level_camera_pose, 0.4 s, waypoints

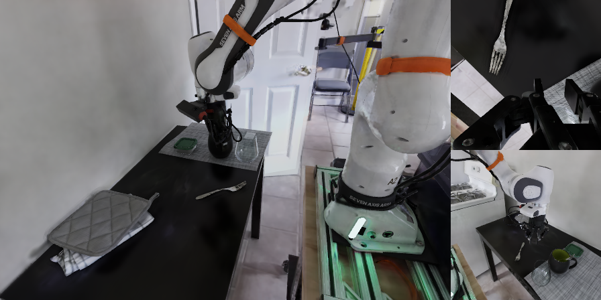R -31 401 664, 11 99 -1, -55 7 83, 31. Camera 534, -2 53 85, 100 4 0
R492600416511599499445507583031

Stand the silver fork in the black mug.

R497604403483593468470526592030
